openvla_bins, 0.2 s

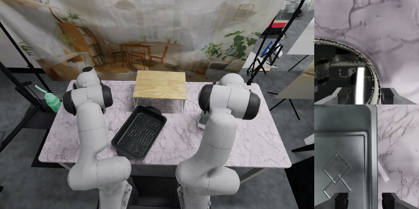R 442 57 1242, -3 64 77, 46 -68 58, 41. L -454 -65 1382, 0 59 81, -11 -80 59, 35. Camera 1122, 0 -57 -82

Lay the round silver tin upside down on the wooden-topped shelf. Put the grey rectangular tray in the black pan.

128 130 130 128 128 128 133 128 130 130 128 129 128 115
